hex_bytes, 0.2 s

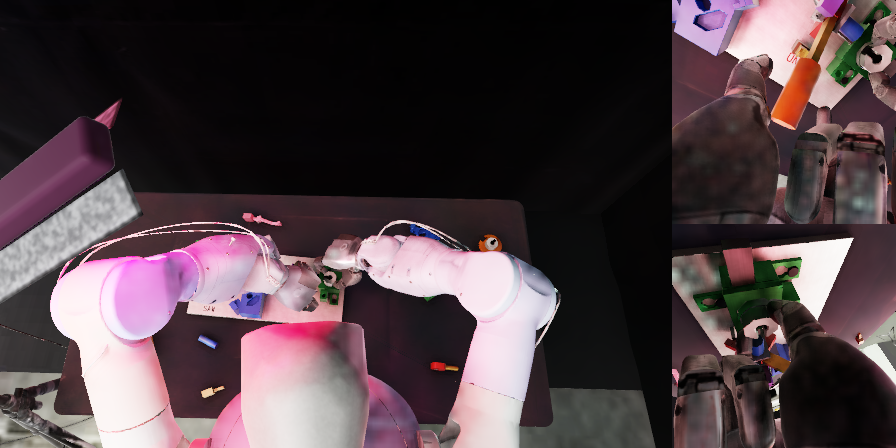R -16 1137 360, -19 98 -11, 63 3 -78, 29, tips -52 -70 199, -48 -108 200, -28 -74 101, -8 -76 93, 11 -84 84. L -99 1069 306, -5 93 38, 96 15 -25, 65, tips -56 58 198, -55 136 198, -28 79 96, -7 80 91, 12 87 82. Camera 1201, 0 91 41, 100 0 0

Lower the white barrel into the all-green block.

8077FE81B800800800FFF800800800800800800800800800800800800800800800800800800800800800509800800800800800800800800800800800800800800800
